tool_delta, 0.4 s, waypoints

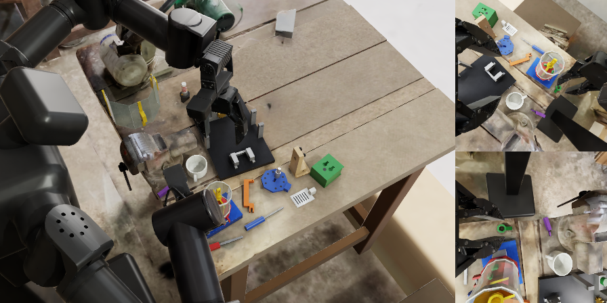R -107 1163 526, -15 94 32, 91 1 41, 35. L -8 1039 718, 6 97 -23, -92 15 37, 84. Camera 1211, 0 84 55, 100 0 0

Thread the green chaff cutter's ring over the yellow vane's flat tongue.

R499501531500498500499 L500500500500500500501
